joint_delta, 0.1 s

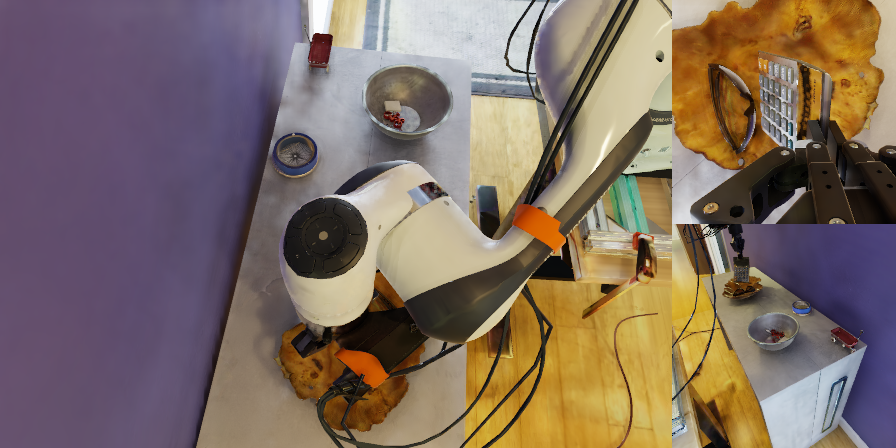R joints 49 43 -10 -77 7 116 85, 539 483 202, -4 -4 -100, 72 70 -5, 9. Camera 531 664 899, 3 -45 -89, -100 -8 0

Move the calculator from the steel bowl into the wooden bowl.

R499504501492503514496492
